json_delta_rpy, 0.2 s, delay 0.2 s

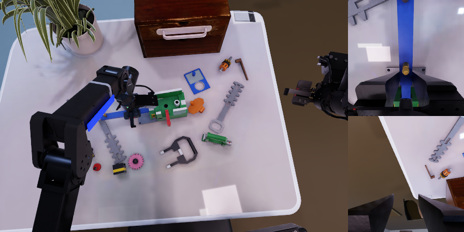R 358 -423 279, 46 -23 -86, 39 92 -4, 41. L 477 93 43, 0 0 -100, 100 1 0, 22. Camera 206 -40 759, 30 -3 -95, -16 -99 -2

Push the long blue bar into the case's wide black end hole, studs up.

{"right": {"grip": 0.45}, "left": {"position": {"x": 0.1, "y": -5.4, "z": 0.5}, "grip": 0.10}}
